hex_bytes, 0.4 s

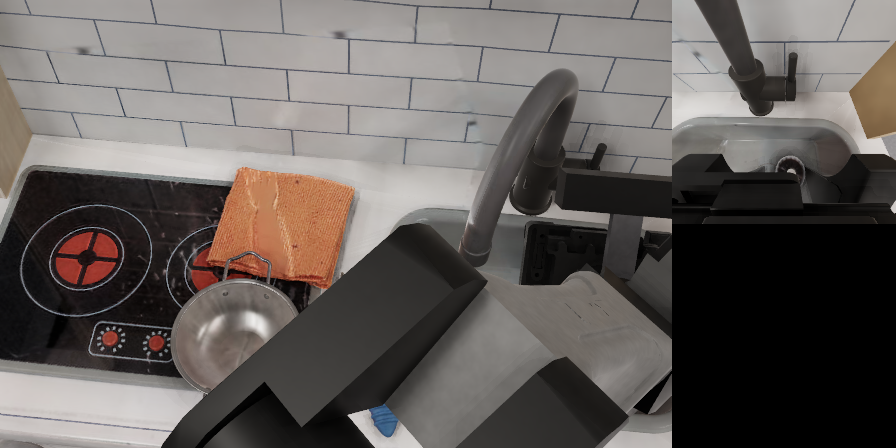R 196 624 321, 6 68 73, 100 1 -9, 61. Camera 586, 0 83 56, 100 0 0

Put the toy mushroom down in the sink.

9567CC6B58027FF8642F1
